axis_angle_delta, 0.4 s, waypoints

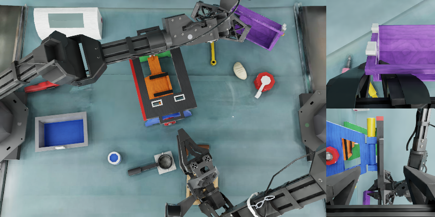R -51 -41 122, 87 50 1, 0 -1 100, 59. L 301 -170 76, 61 -35 -71, -50 -87 0, 8. Camera -155 2 783, 26 0 -97, 1 -100 0

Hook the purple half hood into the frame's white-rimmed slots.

right position: 0.0 0.0 0.0; rotation: 0.92 0.40 -0.06 0.1; gripper: 6.0
left position: -2.8 1.5 10.1; rotation: -0.96 0.16 -0.23 5.7; gripper: 0.0
